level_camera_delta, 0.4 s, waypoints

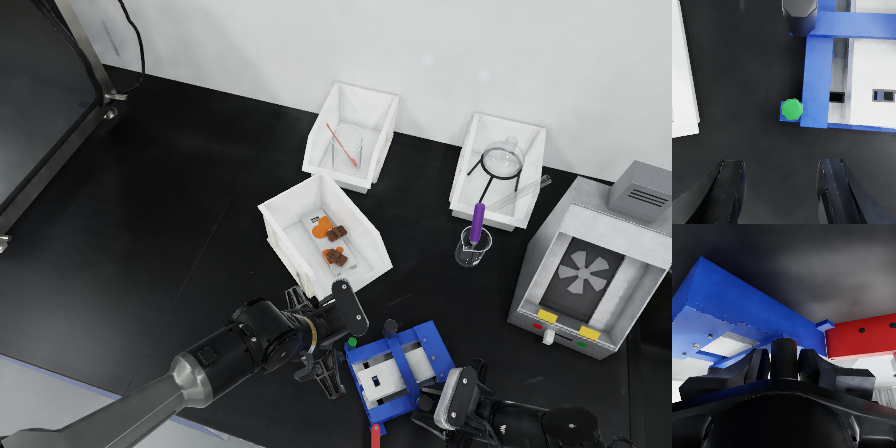R 141 724 132, -65 70 31, -42 0 -91, 22. L -6 681 217, 33 91 24, 40 10 -91, 33. Camera 790, 0 84 54, 100 -1 0

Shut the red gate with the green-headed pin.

R500500500500500500478 L518502512488508503501
